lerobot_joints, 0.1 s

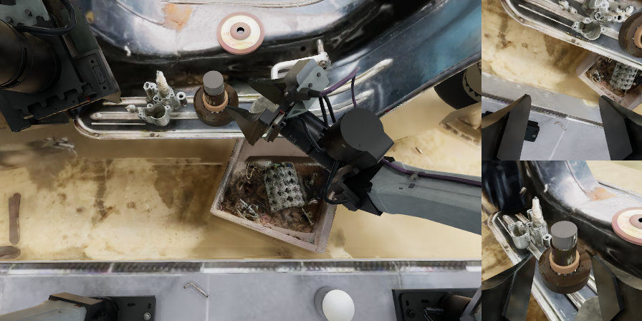R joints 45 113 55 64 -7 3, 375 64 123, 62 78 11, 79 -62 -3, 62. L joints -12 91 108 -82 -10 -32, 312 283 213, 43 9 -90, 35 -93 8, 75. Camera 119 76 552, 31 -1 -95, -1 -100 1
{"right_j1.pos": 44.8, "right_j2.pos": 113.1, "right_j3.pos": 55.5, "right_j4.pos": 64.4, "right_j5.pos": -6.6, "right_j6.pos": 2.7, "right_grip.pos": 72, "left_j1.pos": -12.4, "left_j2.pos": 91.4, "left_j3.pos": 108.2, "left_j4.pos": -82.4, "left_j5.pos": -10.1, "left_j6.pos": -32.0, "left_grip.pos": 86}

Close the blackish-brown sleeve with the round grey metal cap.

{"right_j1.pos": 44.3, "right_j2.pos": 110.4, "right_j3.pos": 53.8, "right_j4.pos": 64.4, "right_j5.pos": -7.6, "right_j6.pos": 2.6, "right_grip.pos": 71, "left_j1.pos": -12.4, "left_j2.pos": 91.4, "left_j3.pos": 108.2, "left_j4.pos": -82.4, "left_j5.pos": -10.1, "left_j6.pos": -32.0, "left_grip.pos": 87}
